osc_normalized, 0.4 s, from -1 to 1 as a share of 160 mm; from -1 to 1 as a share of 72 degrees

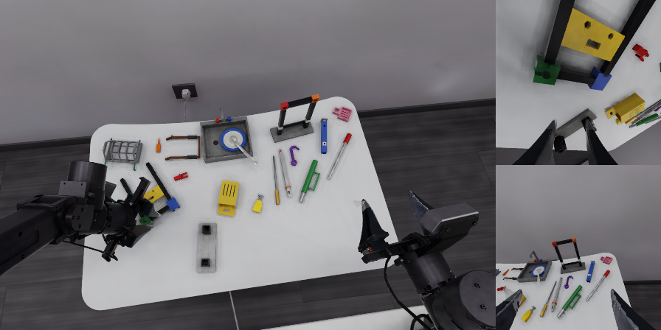R 241 -259 229, 97 13 -18, 10 -98 -19, 88. L 301 176 68, 10 -41 -90, 74 -57 35, 28. Camera 135 -7 743, 37 -5 -93, -13 -99 0

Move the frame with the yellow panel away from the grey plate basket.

[0.000, 0.000, 0.000, 0.000, 0.000, 0.000, -1.00, 0.051, 0.103, 0.000, -0.109, 0.174, 0.431, 0.37]
